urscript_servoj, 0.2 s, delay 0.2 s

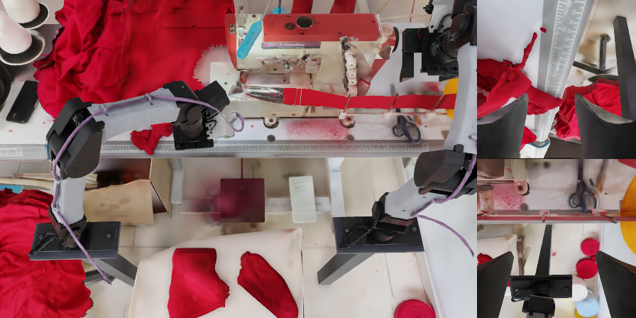R joints -12 86 110 -86 -4 -10, 280 -452 299, 47 -2 -88, -1 -100 2, 87. L joints -55 116 91 -60 -11 29, 257 127 62, 20 5 -98, -97 -12 -21, 50. Camera -265 -28 1018, 43 0 -90, -2 -100 -1
servoj([-0.2051, 1.5065, 1.9260, -1.5073, -0.0757, -0.1797]) # right
rq_move(0) # right
servoj([-0.9530, 2.0293, 1.5908, -1.0528, -0.1976, 0.5022]) # left
rq_move(108) # left

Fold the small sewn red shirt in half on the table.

servoj([-0.9132, 2.1105, 1.6430, -1.0398, -0.1970, 0.3965]) # left
